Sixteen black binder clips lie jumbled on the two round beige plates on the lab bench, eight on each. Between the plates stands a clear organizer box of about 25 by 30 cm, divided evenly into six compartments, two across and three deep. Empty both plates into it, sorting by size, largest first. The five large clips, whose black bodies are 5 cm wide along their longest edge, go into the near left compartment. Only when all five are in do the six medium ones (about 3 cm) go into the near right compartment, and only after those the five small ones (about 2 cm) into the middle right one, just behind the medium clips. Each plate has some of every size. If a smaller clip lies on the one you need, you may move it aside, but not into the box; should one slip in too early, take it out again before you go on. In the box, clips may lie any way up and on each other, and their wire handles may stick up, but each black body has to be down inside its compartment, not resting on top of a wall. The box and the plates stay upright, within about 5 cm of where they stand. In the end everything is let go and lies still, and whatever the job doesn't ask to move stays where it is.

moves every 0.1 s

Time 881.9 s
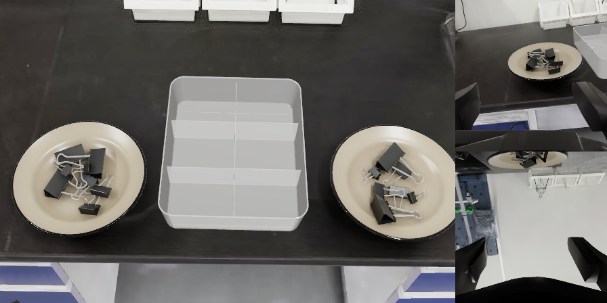C558 R576665299496506600400496496089 L427674302503521598401489505089

R500499501497500500473 L500499500498500499474
R500498502495500500473 L501497501495500498474
R498496503491500500487 L501494502492500498487
R497489504490499501500 L501487503491500497500
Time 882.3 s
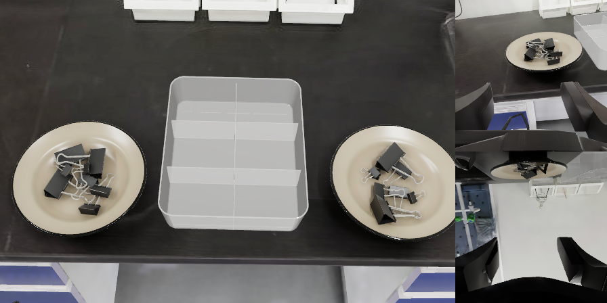C558 R576668299496514599400495497063 L428676302503530596401490506063

R495483506487498501500 L502477505490500496500
R493481508485498501500 L503474507488499495500
R491480513480498500500 L504472512483499494500
R488480517476498501500 L504471517479498493500
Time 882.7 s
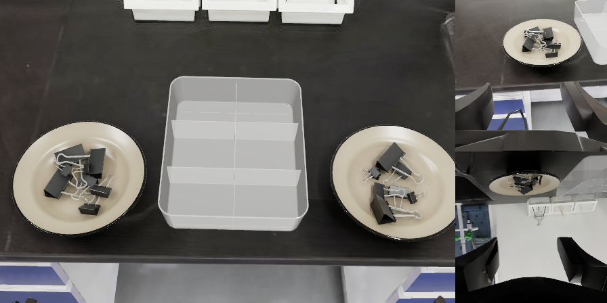C558 R574665301493535593400493495063 L428672304503547588400496506063

R485480526472498501500 L505470526476497491500
R483481532470499500500 L506471533474495490500
R484486542468501499500 L507475544472494491500
R485490549468503499500 L508480552471493492500
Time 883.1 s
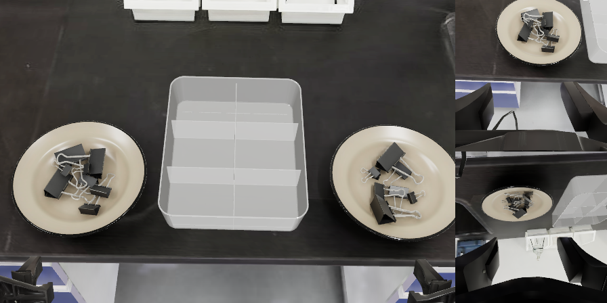C558 R569661311491562578401490497063 L430665313504570572400505500063

R490499558469506499500 L508490560472492494500
R494506562470508500500 L509498565474492494500
R502516565473510500500 L509509566477491495500
R510521564476512500500 L510514564479491496500
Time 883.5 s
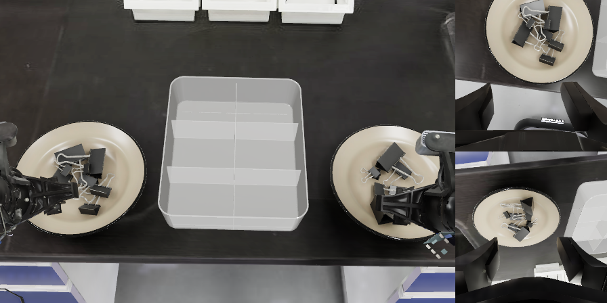C558 R567668336496588547401491509063 L434670339503591542401509487063

R517524558480513501500 L511519558483492497500
R520525552484513501500 L511520551486492498500
R520522541488511502500 L510517541490494499500
R519517534491509502500 L508512534493494500500
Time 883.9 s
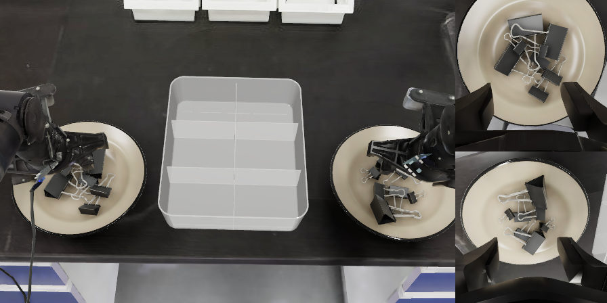C558 R572684356500596529403492524063 L438685359501597525403507476063

R516508524494507501500 L506504524496496500500
R513501517496506501500 L505497517498496500500
R509493511498504501500 L505489511
R508488507499503501500 L504483508500498500500
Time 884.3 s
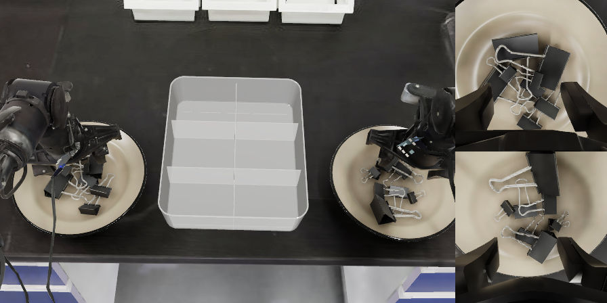C558 R576695365500597523405493529063 L439696368501598520404506472063

R506480500 L503475502
R504473495 L502470497
R503469493 L502466493
R503468492 L502464493
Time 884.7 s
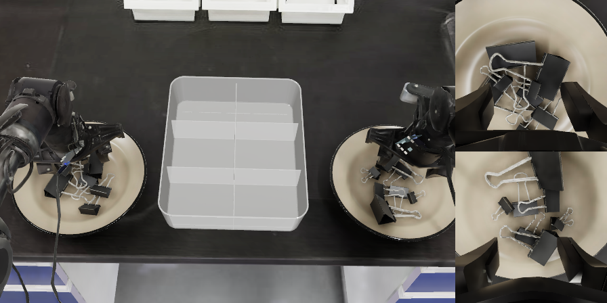C558 R576697366500597522405493530063 L440698369501598519405506471063

R503469492 L502464493
R503469491 L501465493
R503471492 L501468493
R502477495 L500475495
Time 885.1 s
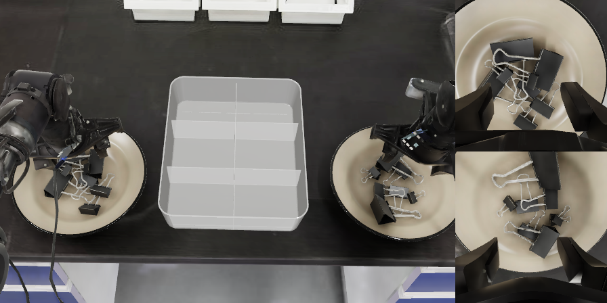C558 R577692365500597523405493531063 L440691368500598520404506471063

R501487497 L500485497
R500496498 L500494498
hold
hold
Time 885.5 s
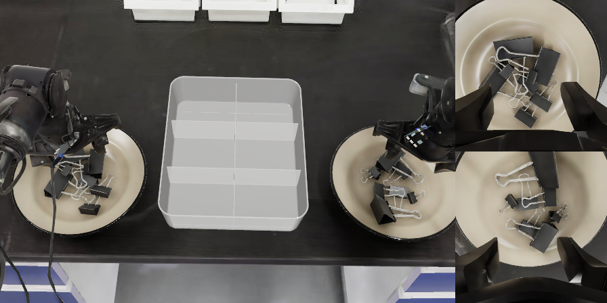C558 R577689365500597523405492531063 L440689368500598520404506471063

hold
R500501501500494499510 L493502506502496503506
R499501503500488498510 L486502513504492506506
R498501506502474496505 L480508520506489507500
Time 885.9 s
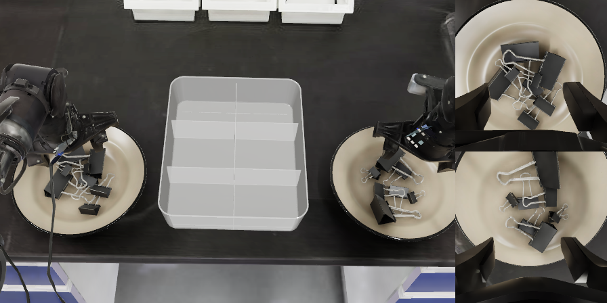C558 R577689365499597524403493524072 L438688369495597522406503466069

R497502509502464495500 L478515525507489508500
R496504512504455494500 L482520523506492506500
R495506513505451493500 L486522519504495504500
R495508513505452493500 L491520515503498502500
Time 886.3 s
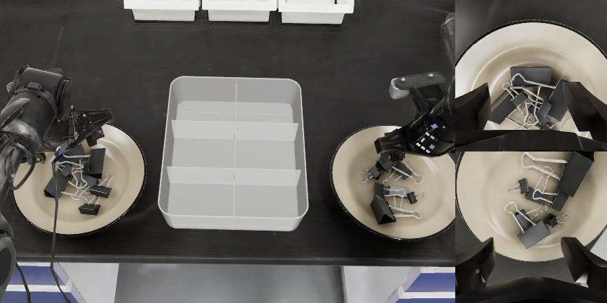C558 R576689368492597525403499476072 L434695374488596525409499459069

R495508515506455494500 L492519513503499501500
R494516516506466496500 L493517512
R494525515505476497500 L493517510
R493530515503487499500 L492517507
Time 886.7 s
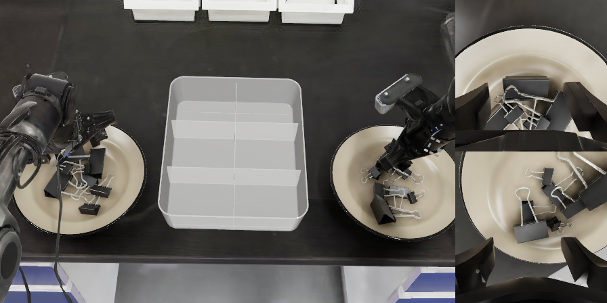C558 R576693372487596526419505442072 L434699377488596527409500459069

R493532512501494500500 L492516506
R493529509 L492512504
R492524508 L493508503
R492516505 L493505502
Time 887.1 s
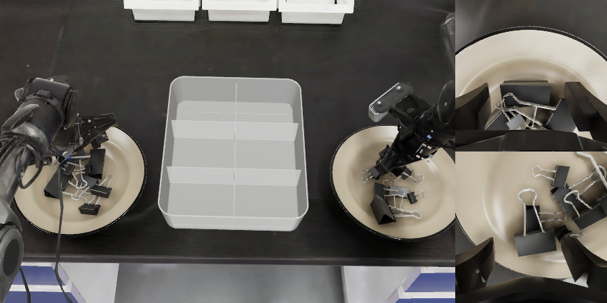C558 R576701374487596526420506440072 L433702378488596527409500459069

R492510503 L493504502
R493506502 L493504502
R493505501 L494504502
R493505501 L495504502
